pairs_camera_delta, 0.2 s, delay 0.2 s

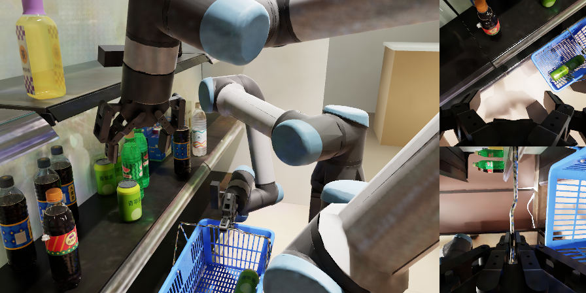R 13 223 1033, -25 43 -87, 3 90 44, 6. L -135 10 614, -21 83 51, 77 -17 61, 85. Camera 584, 0 -94 -34

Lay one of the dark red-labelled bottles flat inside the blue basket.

R: rotation rx=+0.0 ry=+0.0 rz=+0.1 grip=-6 | L: position x=-18 y=+22 z=+15 rotation rx=+7.7 ry=-6.0 rz=+6.0
